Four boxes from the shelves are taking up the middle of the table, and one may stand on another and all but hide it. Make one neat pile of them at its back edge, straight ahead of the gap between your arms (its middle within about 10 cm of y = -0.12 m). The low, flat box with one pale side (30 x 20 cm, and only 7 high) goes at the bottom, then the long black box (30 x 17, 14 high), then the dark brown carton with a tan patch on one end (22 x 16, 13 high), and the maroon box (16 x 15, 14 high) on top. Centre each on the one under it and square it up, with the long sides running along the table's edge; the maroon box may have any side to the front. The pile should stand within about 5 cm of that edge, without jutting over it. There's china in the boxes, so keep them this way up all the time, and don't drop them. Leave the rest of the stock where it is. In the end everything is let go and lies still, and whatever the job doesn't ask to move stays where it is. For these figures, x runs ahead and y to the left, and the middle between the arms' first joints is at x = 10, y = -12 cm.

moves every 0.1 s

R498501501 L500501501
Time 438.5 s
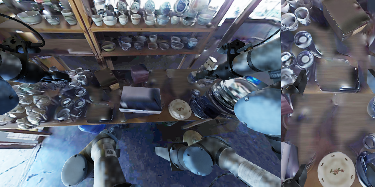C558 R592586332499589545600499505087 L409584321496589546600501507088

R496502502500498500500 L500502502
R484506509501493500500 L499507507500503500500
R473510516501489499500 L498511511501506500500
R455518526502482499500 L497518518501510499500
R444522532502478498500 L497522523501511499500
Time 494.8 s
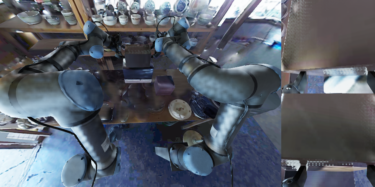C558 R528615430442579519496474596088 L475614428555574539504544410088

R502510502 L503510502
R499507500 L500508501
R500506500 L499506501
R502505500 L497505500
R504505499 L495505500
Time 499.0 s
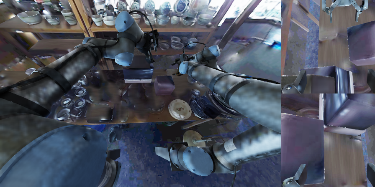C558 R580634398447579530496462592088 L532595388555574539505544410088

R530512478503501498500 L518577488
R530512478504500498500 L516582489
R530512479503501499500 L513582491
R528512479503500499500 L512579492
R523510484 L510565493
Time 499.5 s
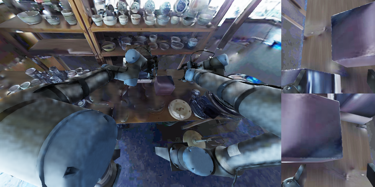C558 R593640389449579534495458591088 L538630385555574539505544410088

R518508487502500499500 L509553493
R510504493 L506530495
R506502495 L504518497
R502501499 L501506498
L501504498
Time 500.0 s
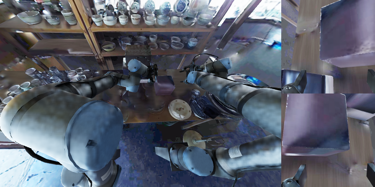C558 R597642386450579535495457590088 L540641384555574539505544410088

L501501498
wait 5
R499502500 L500502500
R499505500 L501505500
R496516499 L504516499
R493527499 L507528498
R491540498 L509541498
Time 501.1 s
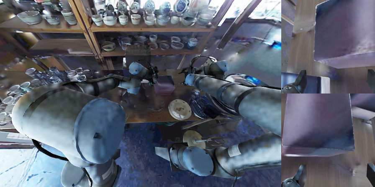C558 R595648386450579536495456590088 L542648383555574539505544410088

R492546499 L509547499
R492546499 L509547500
R492542499 L508543500
R490530499 L509530501
R489521499 L511521501
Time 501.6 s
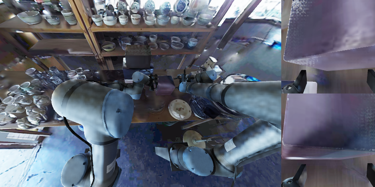C558 R592665385450579536495456590088 L546665383555574539505544410088

R489509500 L511509501
R490504499 L510504501
R493501500 L506500501
R495500499 L505500501
R498498500 L503500501
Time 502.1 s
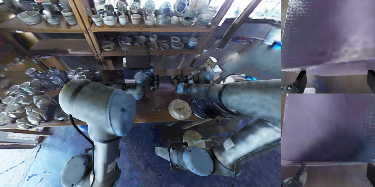C558 R588667385450579535495457590088 L549667383555574539505544410088

R498497500 L502498500
R498493500 L502494500
R498489500 L501490500
R499486501 L501486500
R499486501 L502485501
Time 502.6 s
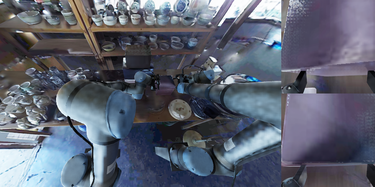C558 R588664385450579535496457590088 L549665383555574539505543410088

R499489501 L502489501
R499492501 L502492501
R499496501 L501495500
R499497501 L501496500
R499497501 L501497501
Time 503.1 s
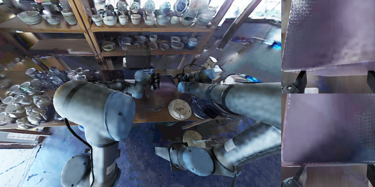C558 R588663385450579535496457590088 L549663383555574539505543410088

R499497501 L501497501
R499497501 L501497500
R499497501 L501498500
R499497501 L501498500
R499497501
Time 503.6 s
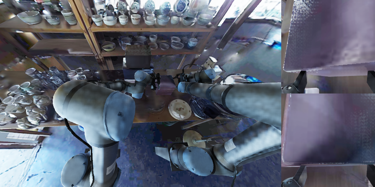C558 R588663385450579535496457590088 L549662383555574539505544410088

R499498501
R499498501
R499498501
R499498501
R499497501
R499498501
R499498501
R499498501
R499498501
R499498501
R499498501
R499498501
R500498501 L499500500
R502498501 L497500500
R505498501 L494500500
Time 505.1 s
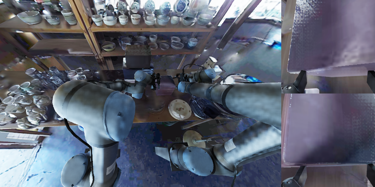C558 R588662385450579535495457590088 L549662383555574539505544410088

R507503501500499500500 L492504500
R508507501 L491508501
R506516502 L494516501500498500500
R503520502500499500500 L496523502
R499520502 L501523502
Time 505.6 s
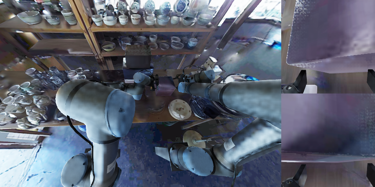C558 R590667386449579535494456590088 L547666383555573540506544411088

R496515501 L504518501
R494509499 L506510501
R493505499 L506506501
R495502498 L505503501
R495501499 L504503500
